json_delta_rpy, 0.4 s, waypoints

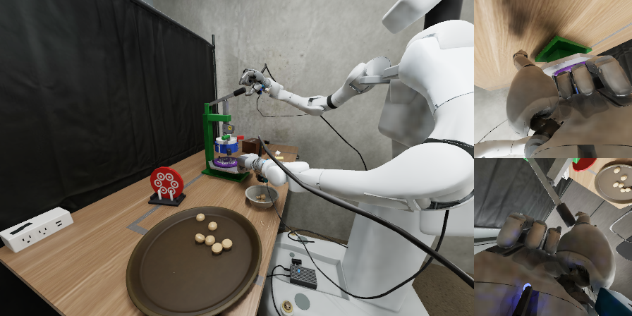R 541 -14 448, 31 76 -56, -36 -46 -82, 45, tips -24 -129 246, -20 -184 246, -3 -140 142, 17 -141 135, 35 -148 125. L 495 53 61, 35 -36 -86, 88 -20 44, 94, tips -73 113 223, -75 225 223, -30 149 127, -9 151 124, 10 157 116. Camera 279 780 407, 33 -88 -34, -94 -35 -1

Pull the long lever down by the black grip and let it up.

{"right": {"position": {"x": 5.8, "y": 14.1, "z": -10.2}, "rotation": {"roll": 0.2, "pitch": 0.3, "yaw": -0.1}, "grip": 0.46, "thumb": {"thumb_x": 0.1, "thumb_y": -0.2, "thumb_z": 0.0}, "index": {"index_x": 0.1, "index_y": 0.3, "index_z": -0.1}}, "left": {"position": {"x": -28.5, "y": 28.2, "z": 46.8}, "rotation": {"roll": 0.1, "pitch": 0.3, "yaw": 0.0}, "grip": 0.98, "thumb": {"thumb_x": -0.1, "thumb_y": 0.4, "thumb_z": 0.1}, "index": {"index_x": 0.5, "index_y": -1.2, "index_z": 0.4}, "ring": {"ring_x": 0.0, "ring_y": 0.0, "ring_z": 0.1}}}
